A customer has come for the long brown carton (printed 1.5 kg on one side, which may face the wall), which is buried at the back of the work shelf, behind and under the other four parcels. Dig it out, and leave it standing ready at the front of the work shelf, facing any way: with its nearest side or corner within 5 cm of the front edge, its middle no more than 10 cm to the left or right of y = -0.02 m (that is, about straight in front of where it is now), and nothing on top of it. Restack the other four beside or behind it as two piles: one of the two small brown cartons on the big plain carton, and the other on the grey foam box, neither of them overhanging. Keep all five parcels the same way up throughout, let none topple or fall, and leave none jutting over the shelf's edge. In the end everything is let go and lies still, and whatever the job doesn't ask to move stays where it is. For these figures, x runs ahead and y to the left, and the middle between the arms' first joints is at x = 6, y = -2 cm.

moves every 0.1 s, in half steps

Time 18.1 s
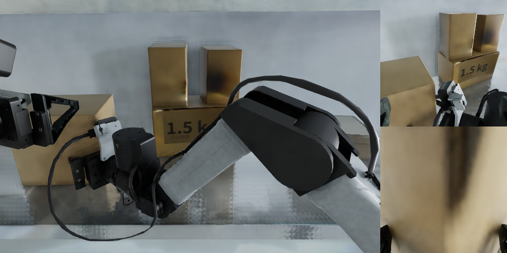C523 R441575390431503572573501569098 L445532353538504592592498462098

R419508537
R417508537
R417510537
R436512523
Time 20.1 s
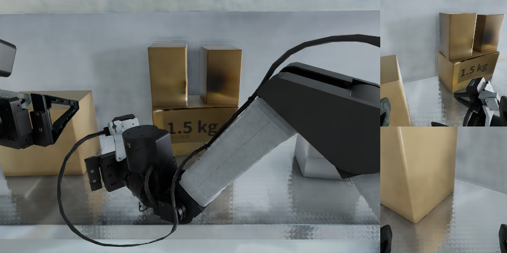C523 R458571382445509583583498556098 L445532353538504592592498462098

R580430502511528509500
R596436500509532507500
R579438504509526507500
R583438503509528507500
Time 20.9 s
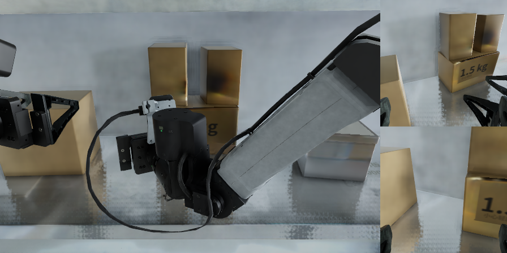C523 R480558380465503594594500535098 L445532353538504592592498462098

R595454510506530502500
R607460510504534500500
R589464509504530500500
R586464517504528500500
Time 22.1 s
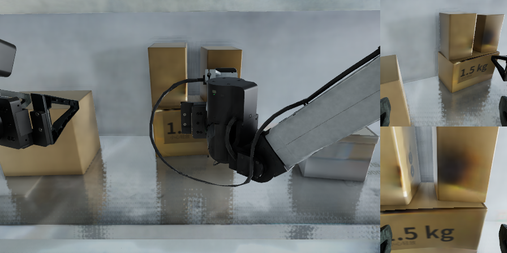C523 R516549395502501600600500498098 L445532353538504592592498462098

R544470553504514500500
R528480548502510498500
R516490547500506496500
R509502541498504494500
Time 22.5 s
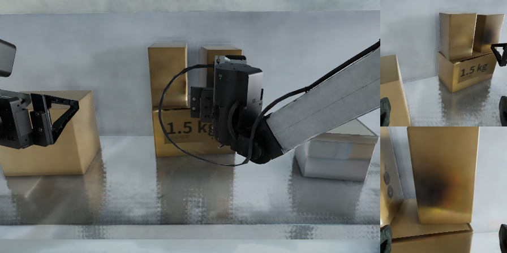C523 R521544401509499600600502491098 L445532353538504592592498462098

R503508536498502494500
R500506530498500494500
R498504528
R500500528
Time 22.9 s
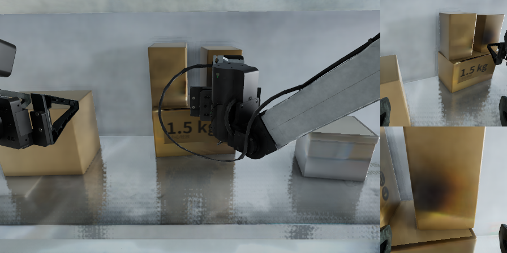C523 R521545405509500600600501491098 L445532353538504592592498462098

R500502528
R500502528
R500504524
R501504518
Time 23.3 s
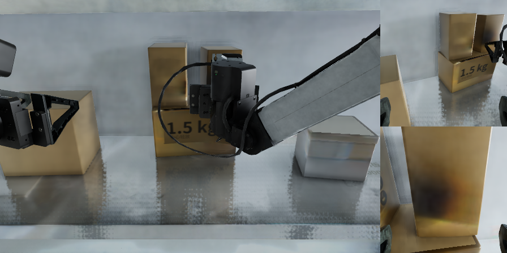C523 R520545408509500600600501491098 L445532353538504592592498462098

R501504512
R503504510
R503504510
R503504510
R503504510
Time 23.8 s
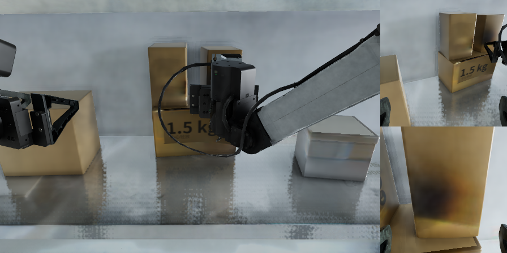C523 R520545409509500600600501491098 L445532353538504592592498462098

R502502506
hold
hold
hold
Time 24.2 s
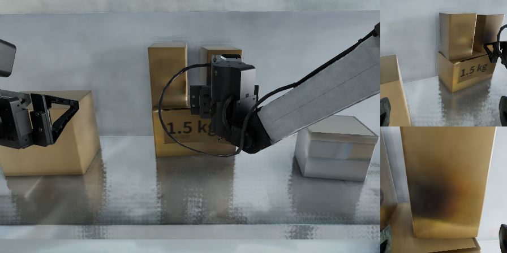C523 R521545409509500600600499491098 L445532353538504592592498462098

hold
R503498510
R506498520
R504500528
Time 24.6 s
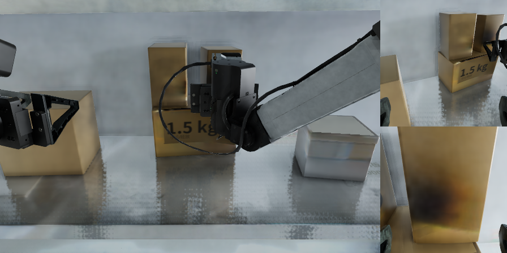C523 R521545411509500600600500491098 L445532353538504592592498462098

R502502530
R500504526
R502504526
R508502523500496500500
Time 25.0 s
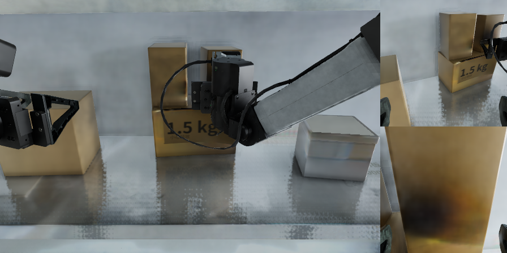C523 R522545415509500600600500491098 L445532353538504592592498462098

R514502525
R508502525500488500500
R498502526500482500500
R488502531500476498500
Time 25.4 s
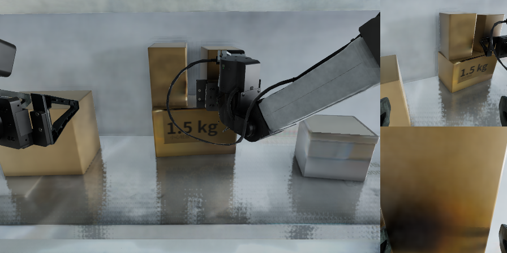C523 R524544420504500600600500496098 L445532353538504592592498462098

R485502533500474498500
R481502538500472498500
R479502538500472500500
R480502526500478500500
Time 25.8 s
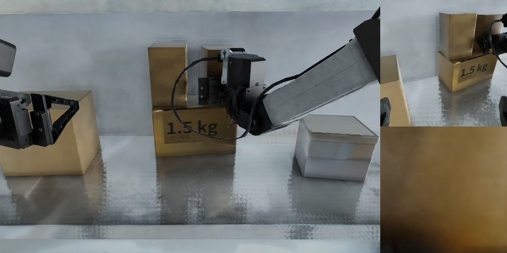C523 R523544426493500600600499507098 L445532353538504592592498462098

R483504511500486500500
R484504499500492500474
R488502497500494500474
R492502499500496500485
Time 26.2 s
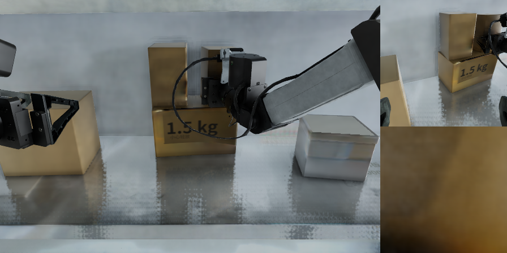C523 R521545427489500599599499511079 L445532353538504592592498462098

R494502498500498500493
R494502498500498500493
R496502498500500500493
R498486498504500504490
R500472498508500505490
R504442494513500507490
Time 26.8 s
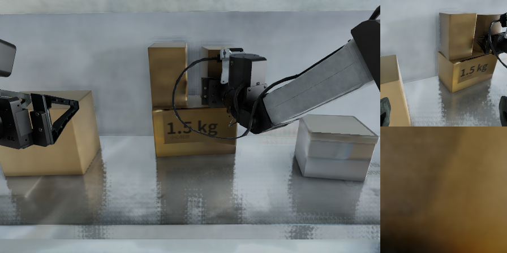C523 R521545427488500599599499512079 L445532353538504592592498462098

R505412488515500509504
R505410488515500509500
R509404459515500509490
R517398430515500511490
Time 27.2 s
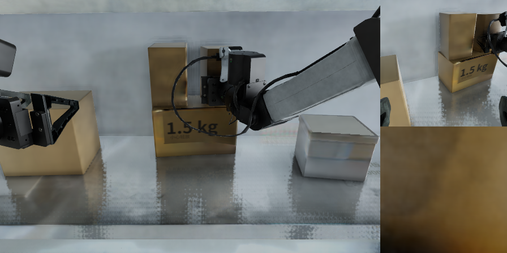C523 R521544427488502599599498512079 L445532353538504592592498462098

R541402412517504511490
R559408409519506511504
R559420433519508513500
R574434450519512511490
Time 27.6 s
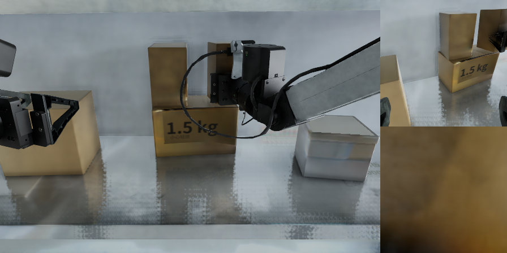C523 R526540416487503599599498513079 L445532353538504592592498462098

R585440457519514511490
R605444458519518511504
R584430467523514512500
R580422466525512512490
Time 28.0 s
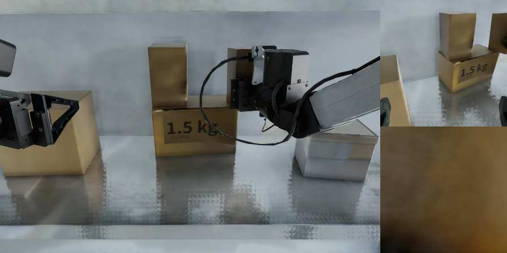C523 R538543412494505600600497506079 L445532353538504592592498462098

R579426462525512512490
R593436454523512510504
R575434462525512510500
R573432462525510510490
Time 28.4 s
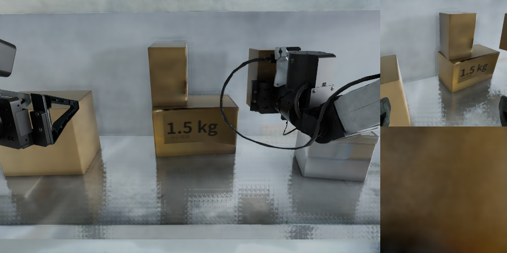C523 R549543409500505600600497500079 L445532353538504592592498462098

R573434460525510510490
R589440455525510508504
R573436462525510508500
R571436462525510508490
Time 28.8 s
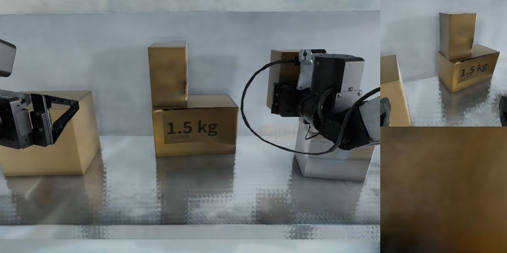C523 R562544405506504600600498494079 L445532353538504592592498462098

R569438460525506506490
R581444455524508504504
R567442463524508504500
R565440463524508504490
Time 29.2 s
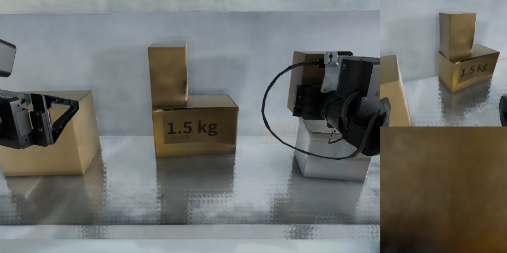C523 R574544401512504599599498489079 L445532353538504592592498462098

R563442461524506502490
R567446459524506502504
R561456463524508502500
R542468471524504502490
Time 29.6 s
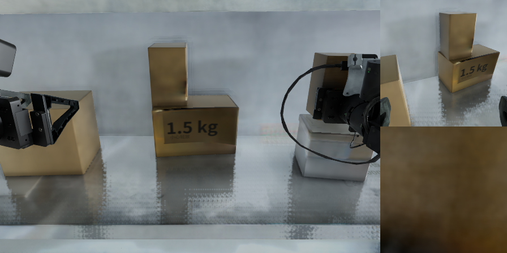C523 R584546397516504599599498484079 L445532353538504592592498462098

R518476476524500500490 L520504519502492500500
R507478483524498500504 L537510539502486500500
R503478488522500500500 L553516560502478498500
R503484492518500501490 L538518577502464498500
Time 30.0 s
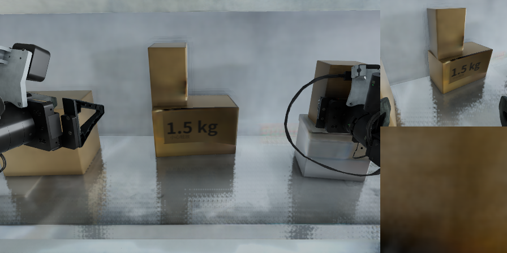C523 R585549396515503599599499485079 L454535355541505591591500459098

R505492490514502501490 L526506578508456495500
R505498490510502501504 L524490574513456491500
R505504492504502500500 L528482570515458489500
R505512492500502500490 L529478568515460487500
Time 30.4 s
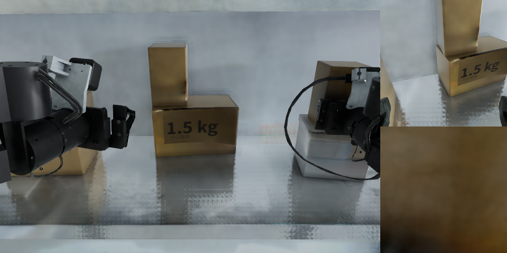C523 R585550396515500599599499485079 L462542367526509596596503474098

R505510492500502500520 L533470568517462487500
R505510492500502500520 L537462567519462484500
R505510490500502500514 L539452565521464482500
R502506478 L543462565519466482500
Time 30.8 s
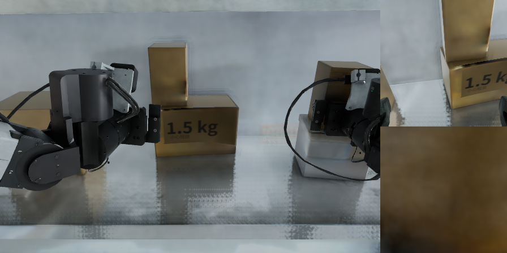C523 R585551396515501599599499485097 L471546378511508599599505489098

R501504464 L543472565517468485500
R500498456 L545480563513468487500
R500488448 L545484565511470489500
R500486446 L545488567511472491500
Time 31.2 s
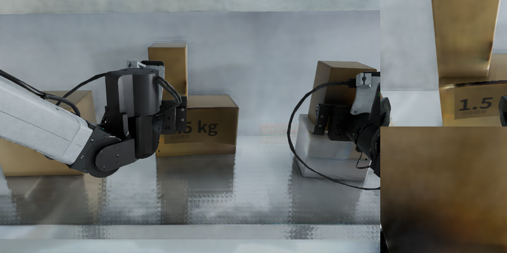C523 R585551392515501599599499485097 L480546389497503600600502503098

R498496450 L539492559509474491500
R495502440 L529496556506480496500
R495506434 L518494551504486498500
R496508430 L512492547504490498500
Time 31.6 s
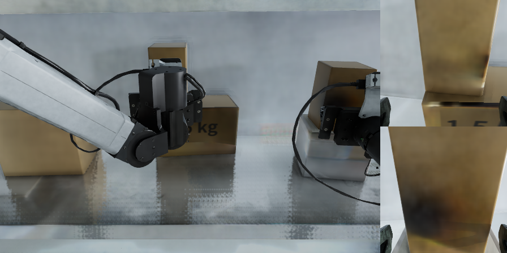C523 R583549384513499599599499487097 L486546398488499599599499512098

R500508448496504500500 L509496535502492500500
R503514458494506500500 L501502532500494502500
R503522464492506501500 L498504528
R501524464492506501500 L498504528
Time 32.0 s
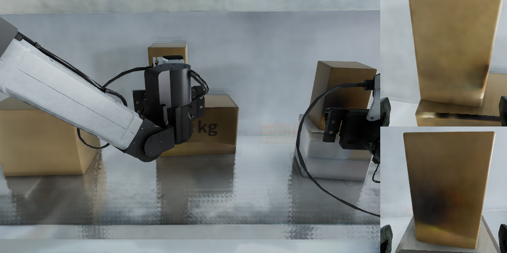C523 R582548377513498599599500487097 L487544402485498599599497515098

R503518466494506500500 L502504526
R504516470494506500500 L504506524
R506516471496506500500 L504508524
R506518471496504500500 L504508524
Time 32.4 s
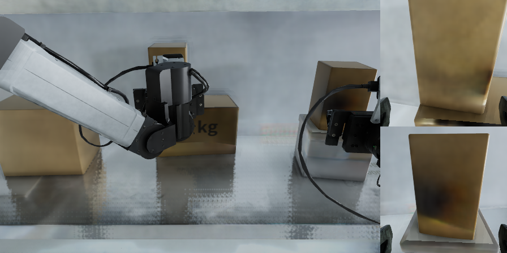C523 R582548374513499599599500487097 L486544404484498599599496516098

R504520472496504500500 L504508526
R504518478496504500500 L506508522
R505516484496504500500 L507508517
R505516490496506500500 L507510513496500504500
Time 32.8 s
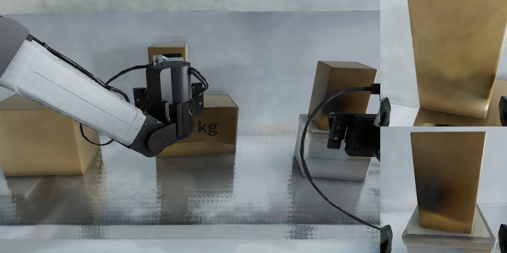C523 R581548372513499599599499487097 L486544405483497599599496517098

R505516492496506500500 L507510513496500504500
R505512492 L505510512496500506500
R507510491 L500510506496500504500
R505508492 L500506504
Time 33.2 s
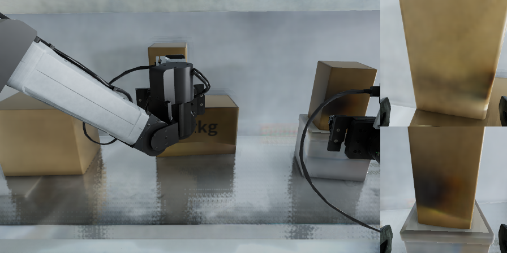C523 R582550371515501599599499485097 L487545407483498599599498517098

R504504494
hold
hold
hold
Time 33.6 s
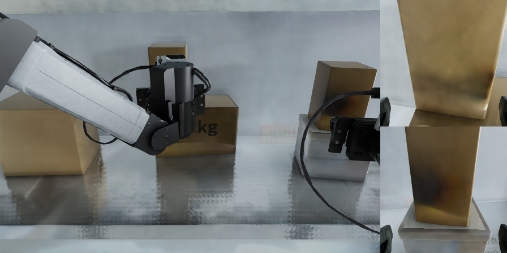C523 R582550370516501599599499484097 L487545407484499599599499516098

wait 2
L505500508
L509500515
L508500523
L504502526
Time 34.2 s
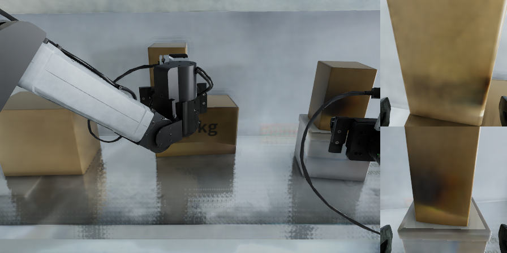C523 R582550370516501599599499484097 L488545409483498599599498517098

L494502525
L488500523
L486500523500504500500
L488500523500508500500
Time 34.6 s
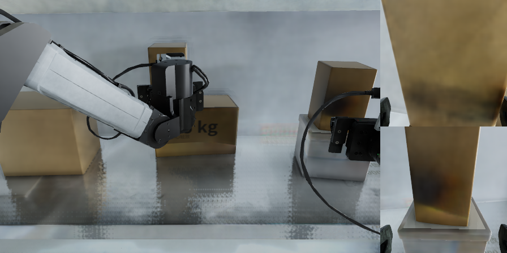C523 R582550370516501599599499484097 L487545414484499599599498516098

L496500526500514500500
L498500528500518500500
L503500534500522500500
L507500538500522500500
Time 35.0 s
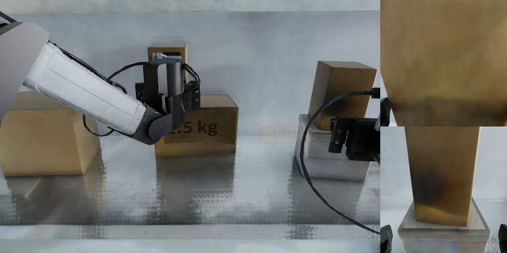C523 R582550370516501599599499484097 L486545417492499600600499508098

L509500541500524500500
L511500541500524500500
L512500527500518500500
L511500513500512500500
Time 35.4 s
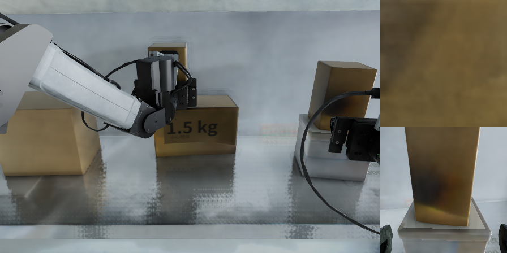C523 R582550370516501599599499484097 L486545424502499600600499498098

L510500501500508500479
L510498497502504500479
L506498498502502500488
L504498498502502500490
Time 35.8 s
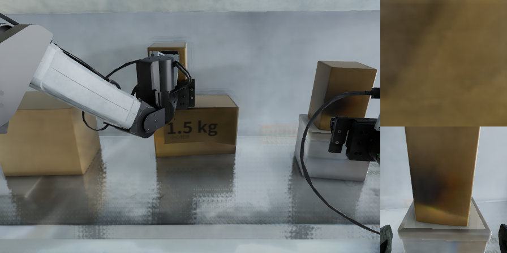C523 R582550370516501599599499484097 L487546424504499600600499496087

L504498498502502500491
L504498498502502500492
L504498498502502500492
L502470498509502493490
L502442496517502489490
L499402488523502484490
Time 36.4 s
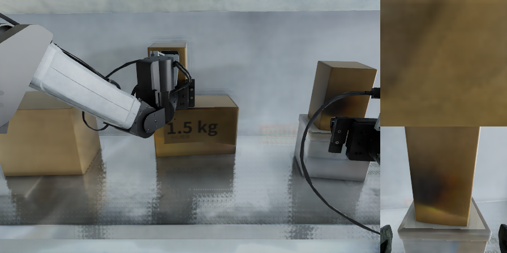C523 R582550370516501599599499484097 L487546424504499600600499496086

L497362482526502480490
L495342458526502480490
L491344459526500480490
L487348461528500480490
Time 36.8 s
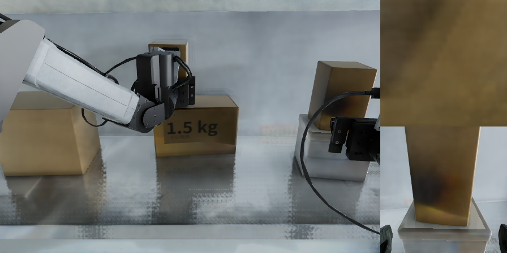C523 R582550370516501599599499484097 L488543423505501600600500495086

L485356467528498478490
L482348451526498478490
L482354453526498480490
L482354455528498478490
